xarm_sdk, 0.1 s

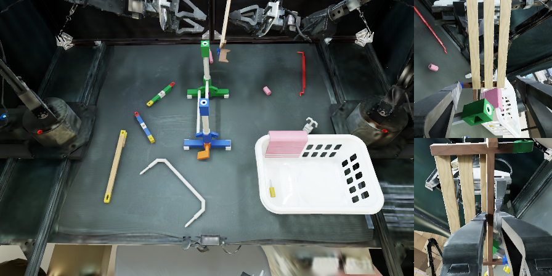R 244 -56 236, 7 98 18, 53 12 -84, 7. L 205 27 245, -7 -98 -18, -50 -12 86, 59. Camera -399 -5 674, 50 2 -87, 1 -100 -2
right.set_servo_cartesian([243.7, -56.4, 236.2, -77.7, -30.8, -10.4])
right.set_gripper_position(95)
left.set_servo_cartesian([204.9, 26.9, 244.9, 101.6, -28.9, -9.7])
left.set_gripper_position(845)

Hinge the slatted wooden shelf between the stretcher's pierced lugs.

right.set_servo_cartesian([245.1, -56.5, 229.9, -78.3, -30.0, -10.1])
right.set_gripper_position(0)
left.set_gripper_position(844)
